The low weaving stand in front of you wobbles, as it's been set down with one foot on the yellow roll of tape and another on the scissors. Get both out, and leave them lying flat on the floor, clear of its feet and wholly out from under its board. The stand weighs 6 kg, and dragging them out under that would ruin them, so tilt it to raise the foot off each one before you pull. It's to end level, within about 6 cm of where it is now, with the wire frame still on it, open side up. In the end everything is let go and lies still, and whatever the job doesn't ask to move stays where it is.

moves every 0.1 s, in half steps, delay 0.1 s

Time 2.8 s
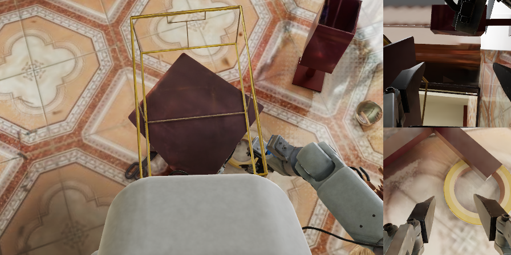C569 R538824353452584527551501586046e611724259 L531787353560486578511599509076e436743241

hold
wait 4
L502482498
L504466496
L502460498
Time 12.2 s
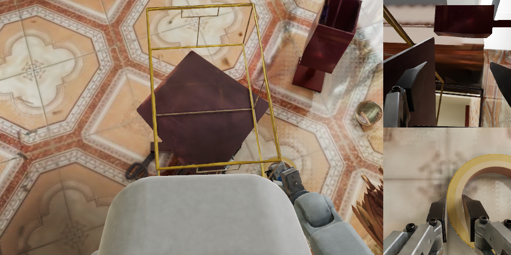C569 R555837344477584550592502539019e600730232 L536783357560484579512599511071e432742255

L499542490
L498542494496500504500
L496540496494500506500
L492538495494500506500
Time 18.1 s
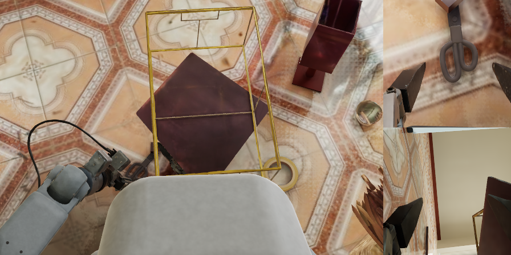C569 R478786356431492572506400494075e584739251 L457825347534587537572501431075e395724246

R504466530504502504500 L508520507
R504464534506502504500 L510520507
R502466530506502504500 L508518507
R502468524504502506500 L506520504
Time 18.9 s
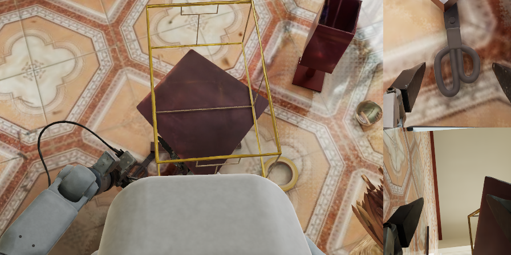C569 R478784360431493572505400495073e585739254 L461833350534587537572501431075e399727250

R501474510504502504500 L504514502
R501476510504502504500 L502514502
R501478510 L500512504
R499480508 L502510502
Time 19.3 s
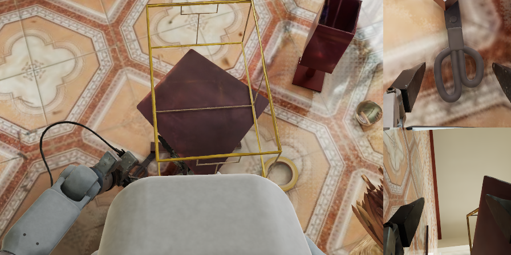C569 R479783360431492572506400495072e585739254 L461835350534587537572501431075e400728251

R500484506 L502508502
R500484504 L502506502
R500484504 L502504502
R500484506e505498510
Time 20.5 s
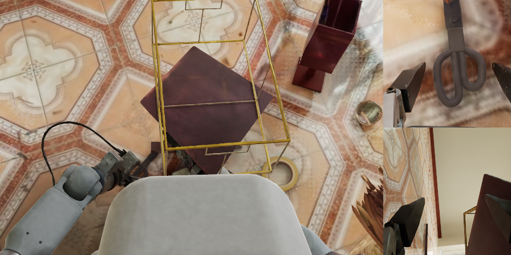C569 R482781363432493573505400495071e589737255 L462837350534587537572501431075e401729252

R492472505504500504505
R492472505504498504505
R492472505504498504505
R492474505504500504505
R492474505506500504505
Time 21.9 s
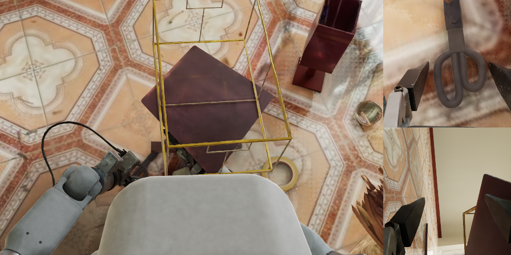C569 R482780363432493573505400495071e589737256 L462837351534587537572501431060e401729252

R492474505504500504505 L498500498498500500490
R492474505504500504505 L498500500500500500490
R492474505504500504505 L500500498500500500490
R492474505504500504505 L493498491500494500490
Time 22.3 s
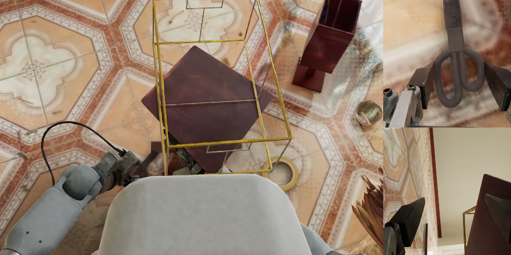C569 R482780363432493573505400495071e589737256 L462837351534587536572501431053e401728251

R492474505504500504505 L485498483500490500490
R492474505504500504505 L468496464500480500490
R492474505504500504505 L453494449500470500490
R492474505504500504505 L441496430500462500490
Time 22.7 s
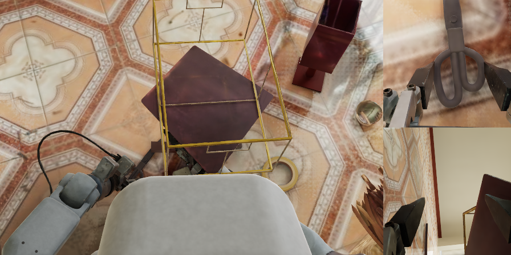C569 R482780363432493573505400495071e589737256 L456836344528587541581501442053e401727242

R490474503504500504505 L437496423500458498490
R486480499504500504505 L437496423500460498490
R482484493504498504505 L441496432500462500490
R473494480504498504505 L456496447500468500490
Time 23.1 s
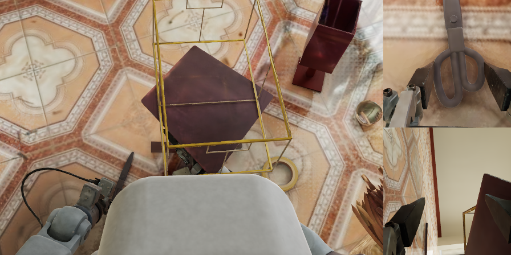C569 R482781363432493573505400495070e588737255 L442837330515587547595501468053e401724224

R464504469504498504505 L469498458500474498490
R462508467504498504505 L478500474500484498490
R468506472504498502505 L485502485502490500490
R479500486504500502505 L494502494
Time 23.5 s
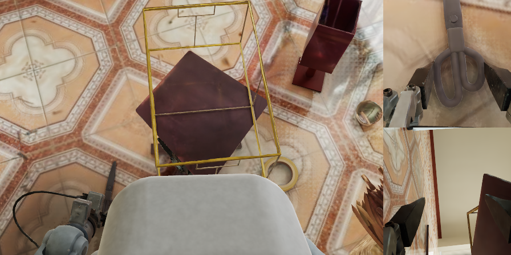C569 R477786357431493572505400495070e585739254 L437837324509587549598501480053e403723216

R486498497504500504505 L500502496e494496502
R490502501504500504505 L502500498e490496505
R492510499502498502505
R494522500500498502505
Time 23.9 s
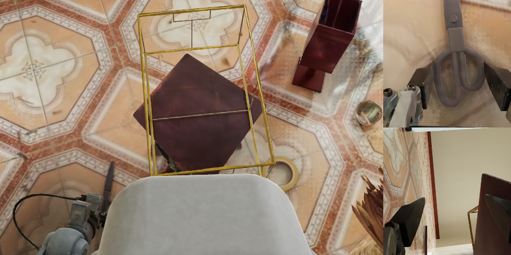C569 R476786357432490572507401493071e583739254 L437837323509586549598501482053e402722215

R494534498498500500505
R496534496
R499532490494500496500e501500508
R501532488494498496500e506498506
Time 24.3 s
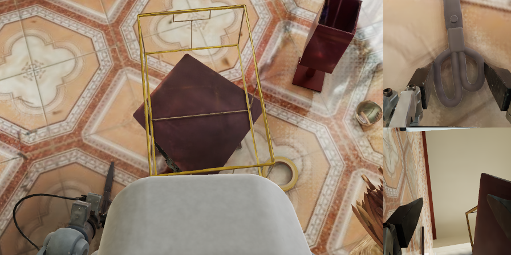C569 R476786358433486573510401491075e580740256 L437837323509586549598501481053e402722216

R499530488496496494500
R501532488494498494500
R501532488494498494500
R501528488494498496500
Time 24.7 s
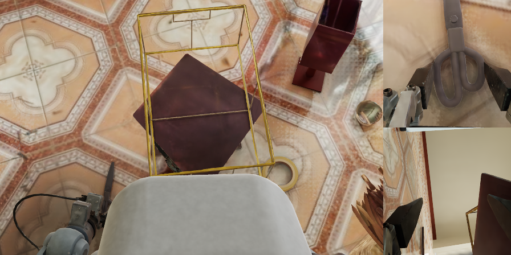C569 R475786358432487572510401490076e581740257 L437837323509587549598501481053e402722216

R501522490
R500516494
R500508496
R500504498
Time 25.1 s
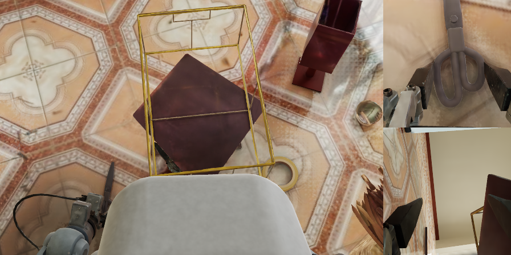C569 R475789357432489572508401492076e581740256 L437837323509587549598501481053e402722216

hold
hold
hold
R502502498 L498500498500500500523
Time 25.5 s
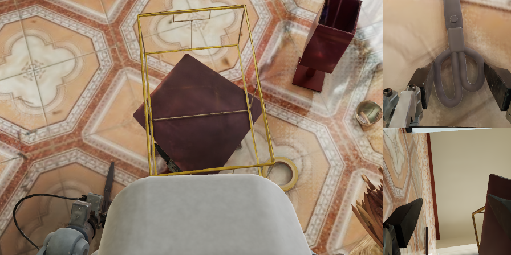C569 R476789357432489572508401493076e581740256 L437837323509587549598501481053e402722216

R502502498 L498498500500500500523
R515512493 L498488500500500500519
R527520490500500498500 L498478502500500498506
R564536474 L496456502504500498500
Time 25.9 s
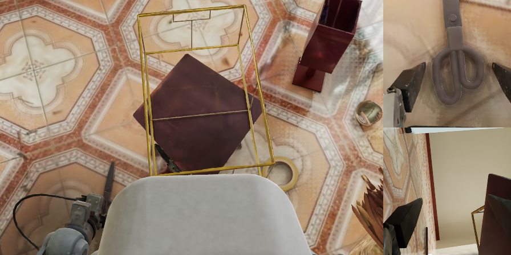C569 R478791356431489572508401493076e583739255 L437835323509587549598500481075e401721214

R595540461498500496500 L494438502508500499500
R620534450 L498434498510500499500
R624512449 L500438498510500499500
R618494448502500502500 L502442496508502499500
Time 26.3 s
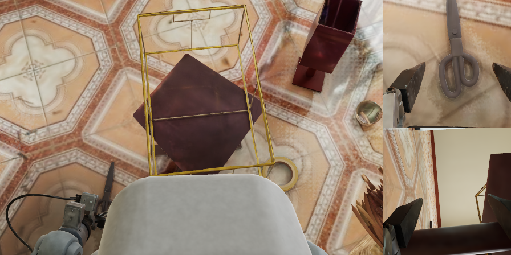C569 R500797346431492572506400494076e594735250 L436824322510584553598500481075e398715210

R616490448 L502444498508502499500
R599494457 L502450500506500498500
R581496466502502502500 L502458500506500498500
R550494477 L500472502
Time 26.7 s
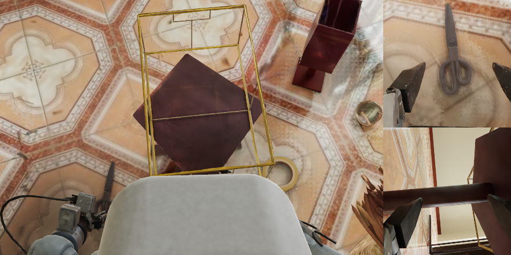C569 R518796338431490572507401493076e605729244 L437816321511582556598500480075e395711207

R533500486 L498482500
R518500495 L498490502
R508500501 L498494502
hold
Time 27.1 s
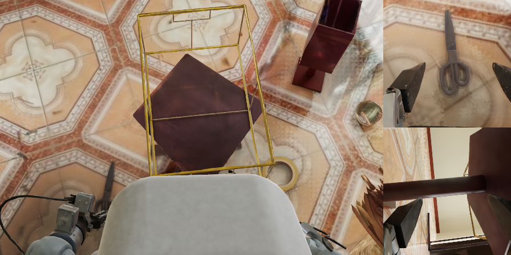C569 R524795335431489572508401492076e607727243 L437813321511581557598500480075e394709205

hold
hold
hold
hold
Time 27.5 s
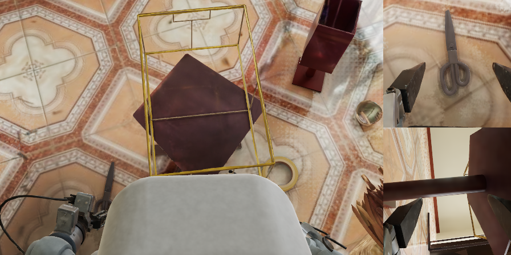C569 R524795335432489572508401492076e607727243 L437812321511581557598500480075e394709205

hold
hold
hold
hold
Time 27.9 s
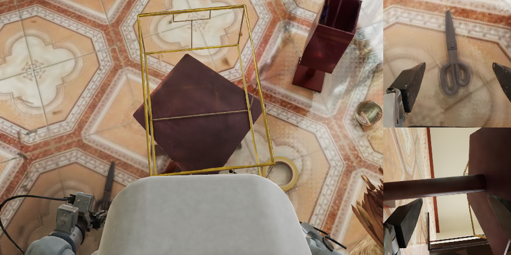C569 R524795335432489572508401492076e607727243 L437812321511581557598500480075e394709205

hold
hold
hold
hold
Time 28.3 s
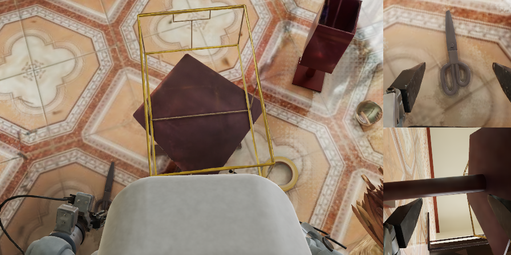C569 R524795335432489572508401492076e607727243 L437812321511581557598500480075e394709205

done
